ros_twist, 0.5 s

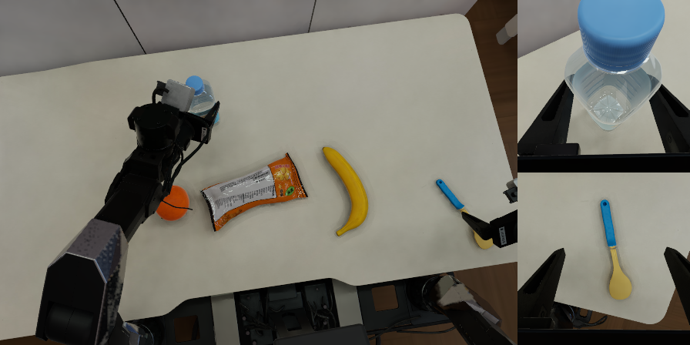R 171 -399 121, 53 12 -84, 27 -96 3, 97. L 455 118 132, 76 -44 -48, -51 -86 0, 67. Camera 152 45 840, 20 -3 -98, -14 -99 0

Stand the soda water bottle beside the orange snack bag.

right_twist: {linear: {x: 0.000, y: 0.000, z: 0.000}, angular: {x: 0.00, y: 0.00, z: 0.00}}
right_gripper: {position: 0.098}
left_twist: {linear: {x: -0.028, y: -0.063, z: -0.002}, angular: {x: 0.00, y: 0.00, z: 0.01}}
left_gripper: {position: 0.026}
